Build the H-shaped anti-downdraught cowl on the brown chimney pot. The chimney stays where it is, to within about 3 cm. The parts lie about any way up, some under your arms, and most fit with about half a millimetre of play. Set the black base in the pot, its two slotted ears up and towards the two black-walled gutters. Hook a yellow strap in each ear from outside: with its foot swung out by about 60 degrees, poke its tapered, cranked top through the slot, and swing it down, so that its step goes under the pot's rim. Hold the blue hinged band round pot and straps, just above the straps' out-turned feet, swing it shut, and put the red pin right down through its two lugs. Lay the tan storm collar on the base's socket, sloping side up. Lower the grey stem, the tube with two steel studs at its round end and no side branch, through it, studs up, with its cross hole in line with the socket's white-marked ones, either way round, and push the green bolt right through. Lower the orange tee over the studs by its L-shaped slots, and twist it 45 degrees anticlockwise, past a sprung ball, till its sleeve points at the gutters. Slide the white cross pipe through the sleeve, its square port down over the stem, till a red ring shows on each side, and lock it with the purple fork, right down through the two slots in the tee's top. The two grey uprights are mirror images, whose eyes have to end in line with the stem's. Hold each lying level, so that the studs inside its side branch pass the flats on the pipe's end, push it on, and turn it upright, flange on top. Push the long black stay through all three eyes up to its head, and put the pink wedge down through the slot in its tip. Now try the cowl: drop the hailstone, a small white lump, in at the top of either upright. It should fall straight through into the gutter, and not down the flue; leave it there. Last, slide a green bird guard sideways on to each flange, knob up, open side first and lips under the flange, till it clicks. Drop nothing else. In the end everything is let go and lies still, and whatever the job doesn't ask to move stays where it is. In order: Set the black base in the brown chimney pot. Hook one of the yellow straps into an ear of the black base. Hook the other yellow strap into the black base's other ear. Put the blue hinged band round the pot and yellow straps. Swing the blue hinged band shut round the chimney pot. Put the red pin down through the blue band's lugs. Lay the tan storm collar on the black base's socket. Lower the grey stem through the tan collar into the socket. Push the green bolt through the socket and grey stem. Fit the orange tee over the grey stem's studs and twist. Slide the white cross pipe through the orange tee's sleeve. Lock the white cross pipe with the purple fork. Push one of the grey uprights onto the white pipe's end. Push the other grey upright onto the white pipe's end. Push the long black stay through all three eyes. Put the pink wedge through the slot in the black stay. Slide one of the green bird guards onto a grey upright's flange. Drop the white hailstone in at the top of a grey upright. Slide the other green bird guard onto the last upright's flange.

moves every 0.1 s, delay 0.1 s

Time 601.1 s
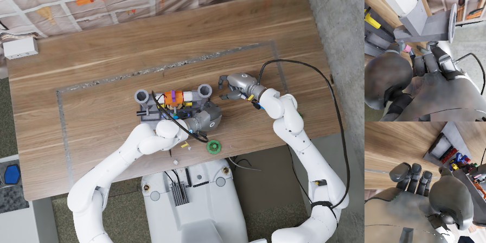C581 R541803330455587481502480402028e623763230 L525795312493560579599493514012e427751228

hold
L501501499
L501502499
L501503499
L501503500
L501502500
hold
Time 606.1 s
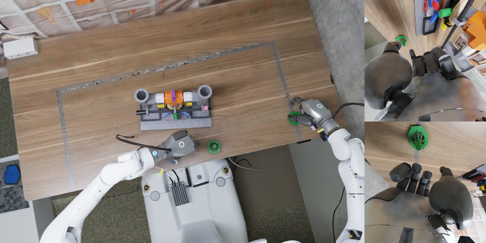C581 R616818312461592507477498403033e639759187 L508804274509597524574477564027e405756194

R532514492501504499500 L489514491491493494500
R527513493501503499500 L488517491489493493500
R524511494501502499500 L486521489487491491500
R516507496 L482526489486490490508
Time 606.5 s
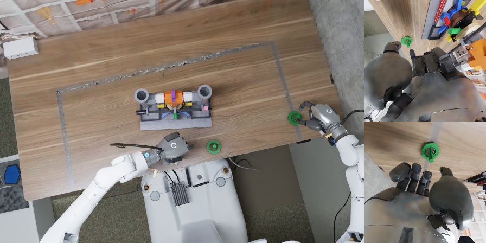C581 R628823310463592510473500404033e639759185 L504810270518598511564480574027e403756188

R507503498 L483527489485490490508
L483527490485490490507
L484526490486491491500
L488519493491494495500
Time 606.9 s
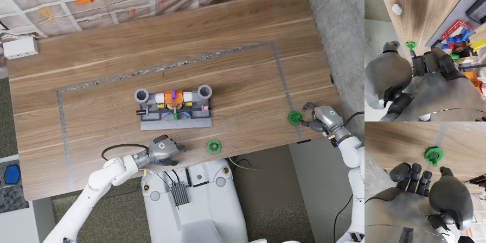C581 R630824309463592511472500404033e639759185 L498819266532595494551488585036e403756183

L490515495493495496500
L492511495493495495500
L491514495493495496500
L493512495494496497500
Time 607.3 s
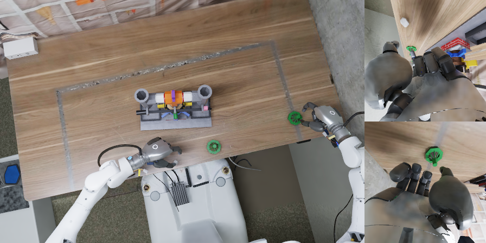C581 R630824309463592511472500404033e639759185 L495824264539591487544494589037e403757181

L495508497496498497500
L496507497497498497500
L496507498497497497500
L496507497496497498500
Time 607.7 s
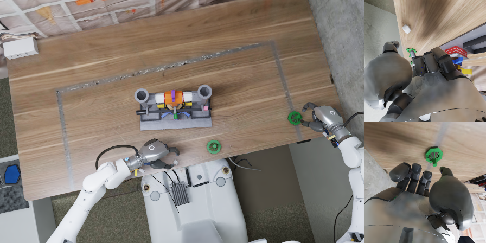C581 R630824309463592511472500404033e639759185 L493827263543589483541497591037e403758180

L496507497496498498500
L497505498497498498500
L499504499
hold
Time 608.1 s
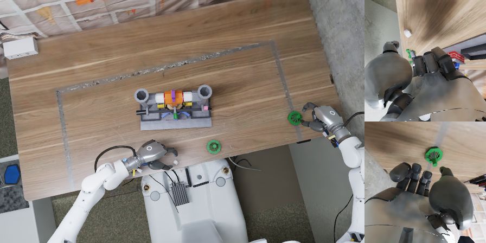C581 R631824309463592511472500404033e639759185 L491829262546587481538500592037e404759180

hold
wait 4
R499507501501500505500 L502507500500506500500
R498515502503501509500 L503514499500511500500
R498521502502501509500 L503517501500511501500
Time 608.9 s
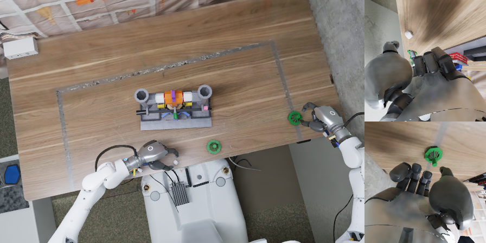C581 R630825309460591512472501404033e638760186 L493831261546586478543500590037e405761182

R497519501501501507500 L500517502500508501500
R497512502501500505500 L501513502500506500500
R497509502 L500511501500503500500
R497508503 L500509500
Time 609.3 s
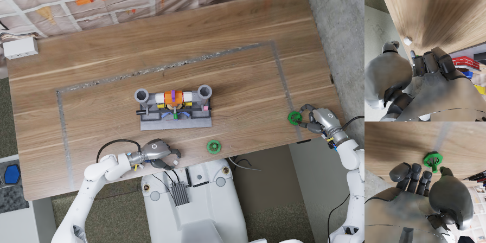C581 R630832309452587514472500404033e636764190 L494837261543586473553500585037e410765190

R496507502 L501508499
R496506501 L502507499
R497506501500500500495 L502507498500500500495
R497507502500500500495 L502507498500500500495
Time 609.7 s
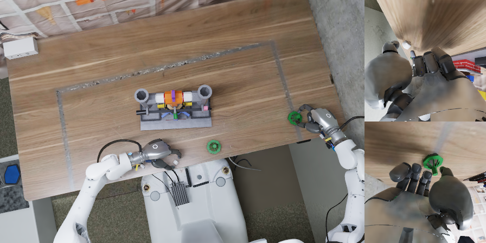C581 R629834310452587514472500404033e635765192 L494840261543586473553500585037e411767191

R497506501 L501506499
R498503501 L501503499
hold
hold
